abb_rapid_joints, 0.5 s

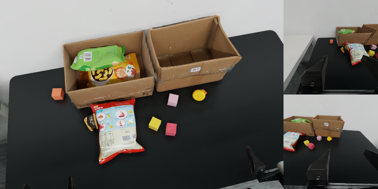R joints 1 0 1 2 25 -6, 172 -290 195, 93 4 -38, 6 -100 5, 100. L joints 5 1 1 -5 24 6, 174 298 199, 93 1 -36, 0 -100 -1, 100. Camera 90 75 800, 44 -8 -89, -17 -99 0
T_ROB_R: MoveAbsJ [0.9,-0.1,1.2,2.3,25.0,-6.3], vmax, fine, tool0;
T_ROB_R: g_MoveTo 100.2;
T_ROB_L: MoveAbsJ [4.9,0.9,0.6,-4.7,24.4,5.6], vmax, fine, tool0;
T_ROB_L: g_MoveTo 100.2;

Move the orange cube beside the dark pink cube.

T_ROB_L: MoveAbsJ [7.3,24.5,-11.7,-7.1,25.8,-2.0], vmax, fine, tool0;
T_ROB_L: g_MoveTo 65.0;
